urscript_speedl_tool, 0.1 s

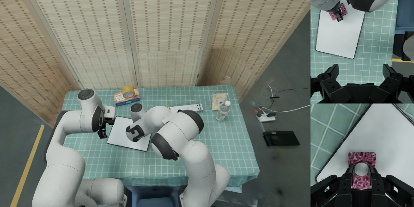R -126 1219 530, 1 100 0, -89 1 -45, 26. L -300 943 423, 1 100 -4, 3 -4 -100, 85. Camera 1251, -2 85 53, 100 3 0

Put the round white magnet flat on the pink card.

speedl(in_tool([0.000, 0.000, 0.000, 0.00, 0.00, 0.00]), a=5) # right
rq_move(255) # right
speedl(in_tool([0.000, 0.000, 0.000, 0.00, 0.00, 0.00]), a=5) # left
rq_move(0) # left
